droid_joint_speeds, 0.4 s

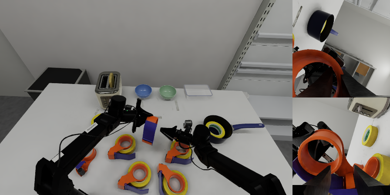R joints 24 85 42 39 -50 70, 310 -37 182, 33 94 -1, 29 -11 -95, 31. L joints -23 87 75 -10 50 -91, 347 21 244, 23 -94 -27, 44 -15 89, 12. Camera -65 38 802, 70 2 -72, 4 -100 2

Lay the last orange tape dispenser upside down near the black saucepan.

[0.12, 0.17, 0.15, 0.02, 0.12, 0.02, 0.64, -0.01, 0.01, 0.01, -0.03, 0.00, -0.01, 1.00]
